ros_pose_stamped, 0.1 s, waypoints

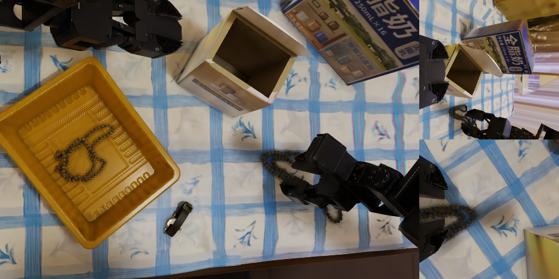R 280 -238 64, 11 18 -98, 82 -57 -1, 29. L 486 56 279, 2 -90 -44, -100 -2 0, 0. Camera 300 191 852, 6 -31 -95, -2 -95 31
right_pose: {position: {x: 0.2798, y: -0.2378, z: 0.0639}, orientation: {x: -0.881, y: -0.460, z: -0.093, w: 0.054}}
right_gripper: {position: 0.0288}
left_pose: {position: {x: 0.4865, y: 0.0562, z: 0.2794}, orientation: {x: 0.607, y: -0.595, z: 0.378, w: 0.367}}
left_gripper: {position: 0.0000}

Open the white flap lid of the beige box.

right_pose: {position: {x: 0.2798, y: -0.2378, z: 0.0539}, orientation: {x: -0.877, y: -0.473, z: -0.076, w: 0.041}}
right_gripper: {position: 0.0278}
left_pose: {position: {x: 0.4872, y: 0.0671, z: 0.2773}, orientation: {x: 0.598, y: -0.613, z: 0.359, w: 0.371}}
